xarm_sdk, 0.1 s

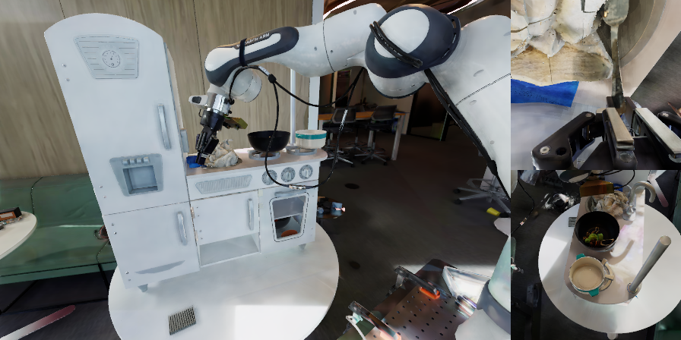R 669 360 37, -7 43 -90, -99 -11 3, 19. Camera 3 511 220, 83 -45 -32, -48 -87 -4
arm.set_servo_cartesian([668.6, 360.5, 36.9, 178.4, 25.7, -84.5])
arm.set_gripper_position(178)

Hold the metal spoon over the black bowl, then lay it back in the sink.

arm.set_servo_cartesian([668.6, 360.5, 36.8, 178.4, 25.8, -84.5])
arm.set_gripper_position(36)
